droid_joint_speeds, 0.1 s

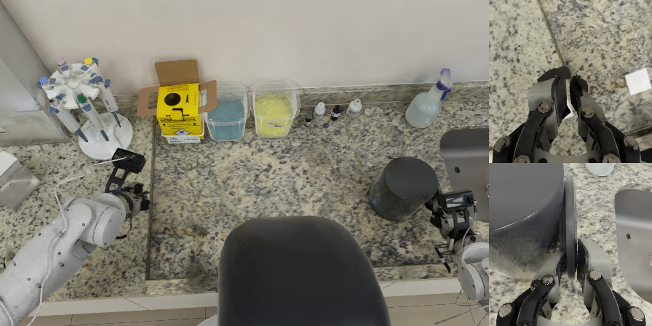R joints -6 20 -21 -114 -18 6 -8, 398 -497 103, 91 3 -40, 9 -99 14, 11. L joints 45 -15 -49 -123 12 21 -58, 435 276 150, 54 -19 -82, -34 -94 -1, 0. Camera 57 39 1093, 43 -3 -90, -5 -100 0

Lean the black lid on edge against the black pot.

[-0.01, -0.05, -0.05, 0.03, 0.00, 0.04, -0.07, 1.00, 0.00, 0.00, 0.00, 0.00, 0.00, 0.00, 0.00, 1.00]
